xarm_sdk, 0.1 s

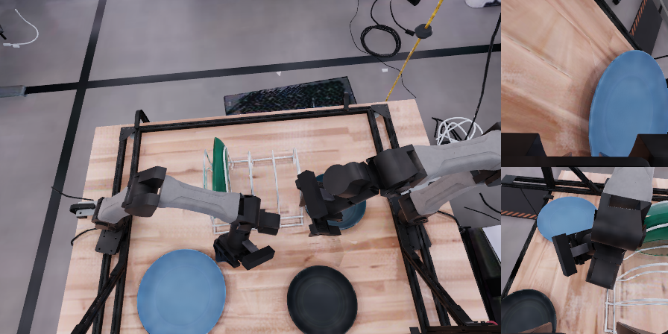R -71 -134 258, -16 72 -67, 98 21 -1, 74. L -116 107 51, -58 28 -77, -42 70 57, 32. Camera -298 -56 1028, 43 7 -90, 0 -100 -8
right.set_servo_cartesian([-70.8, -133.8, 258.4, -179.2, -47.8, 101.8])
right.set_gripper_position(850)
left.set_servo_cartesian([-116.1, 107.3, 51.4, 143.2, -16.7, -136.7])
left.set_gripper_position(365)

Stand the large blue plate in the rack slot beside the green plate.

right.set_servo_cartesian([-70.7, -133.8, 258.2, -179.2, -47.7, 101.8])
left.set_servo_cartesian([-126.5, 112.6, 42.9, 143.6, -17.1, -136.7])
